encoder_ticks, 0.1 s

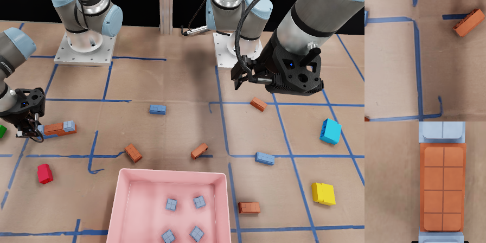R joints 66 -77 125 -139 -90 232, 472 -442 41, 0 0 -100, 97 24 0, 32. L joints -90 -95 -88 -95 87 3, 487 230 315, -15 -6 -99, -4 -100 6, 88. Camera 812 19 714, -49 6 -87, 2 100 6
2795,1172,3476,462,1025,4687,32,1028,971,1045,962,3037,2085,88

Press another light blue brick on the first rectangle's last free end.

2796,1180,3476,456,1025,4686,0,1028,971,1045,962,3037,2085,88
